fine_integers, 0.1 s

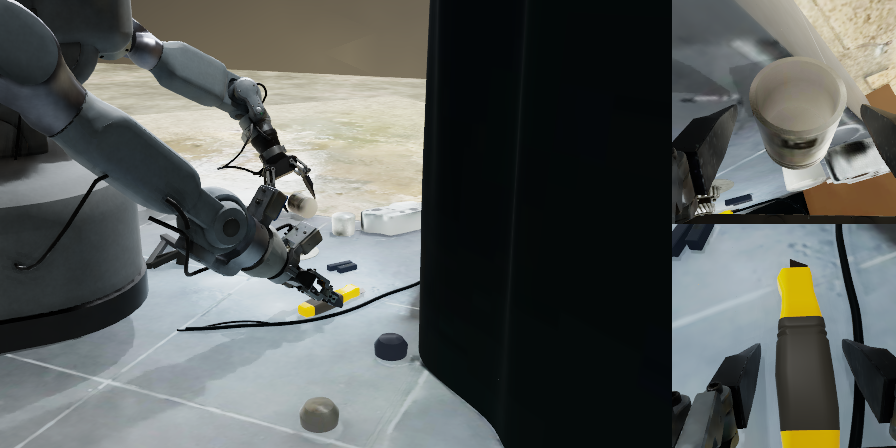R 321 -232 34, 71 24 -66, 32 -95 0, 54. L 479 260 46, 27 -55 -79, 96 11 26, 77. Camera -125 -1197 530, 41 85 -32, 90 -43 0
32143,-23193,3380,-27134,-4536,-12220,5407,47926,26004,4593,17427,17971,-2841,7677

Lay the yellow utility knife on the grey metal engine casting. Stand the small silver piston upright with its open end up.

32417,-23116,2968,-27123,-4547,-12203,4955,47945,25573,4153,17482,17936,-2852,7273
